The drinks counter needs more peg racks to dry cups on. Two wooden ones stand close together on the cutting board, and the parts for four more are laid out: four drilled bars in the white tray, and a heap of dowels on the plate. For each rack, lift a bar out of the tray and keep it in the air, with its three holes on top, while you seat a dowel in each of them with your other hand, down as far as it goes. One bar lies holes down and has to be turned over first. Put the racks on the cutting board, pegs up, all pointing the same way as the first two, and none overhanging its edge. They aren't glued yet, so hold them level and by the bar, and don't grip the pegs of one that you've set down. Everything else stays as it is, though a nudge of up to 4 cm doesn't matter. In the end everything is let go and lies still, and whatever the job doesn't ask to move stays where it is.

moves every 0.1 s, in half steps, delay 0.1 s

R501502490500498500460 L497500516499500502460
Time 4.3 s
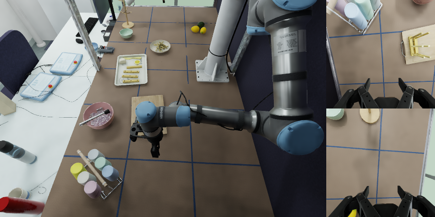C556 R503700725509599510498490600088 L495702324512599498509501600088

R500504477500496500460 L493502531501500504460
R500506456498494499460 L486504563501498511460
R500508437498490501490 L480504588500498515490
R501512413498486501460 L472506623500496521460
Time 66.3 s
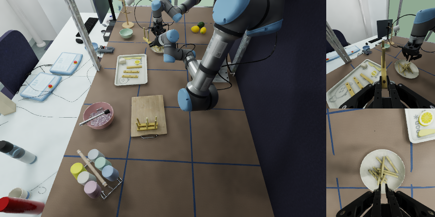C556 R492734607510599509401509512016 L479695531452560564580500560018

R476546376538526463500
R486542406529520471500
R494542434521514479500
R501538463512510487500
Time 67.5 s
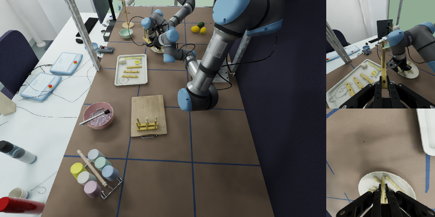C556 R491747590530592524407523528016 L479695531452560564580500560018

R503510505
R501506502
R499504502
hold
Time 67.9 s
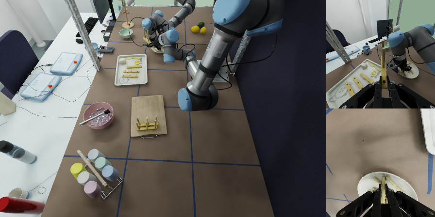C556 R491749591530592524407523528016 L479695531452560564580500560018

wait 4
R501504502
R503508503
R503508503
R503508503
R501506502
hold
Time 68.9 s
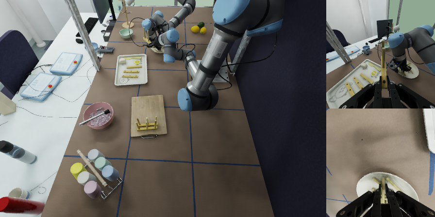C556 R491750591530592524407523528016 L479695531452560564580500560018

hold
hold
hold
R502500501500500500484
R501500498500500500484
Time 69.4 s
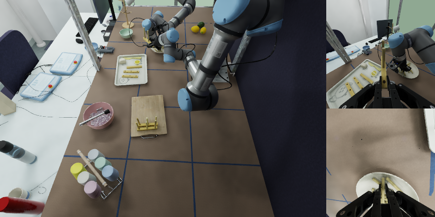C556 R491750591530592524407523528016 L479695531452560564580500560018

R501500498500500500484
hold
R500500500500500500492
R500500500500500500492
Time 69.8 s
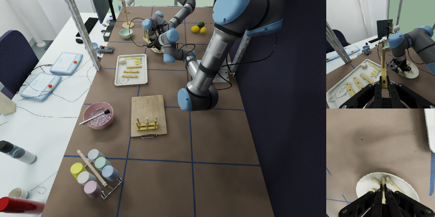C556 R491750591530592524407523528008 L479695531452560564580500560018

R500498500500500500492
R500496500
R500486500
R500474500
R498448499
R498426499
R496394491488504505492
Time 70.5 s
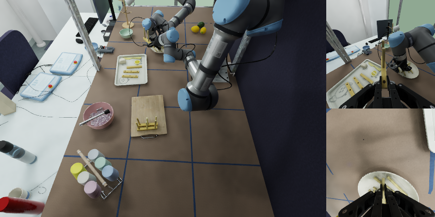C556 R492748591530592525407523528008 L479695531452560564580500560018

R497370480477506508492
R496362463458514517492
R496362451441518522492
R495370440429524529492
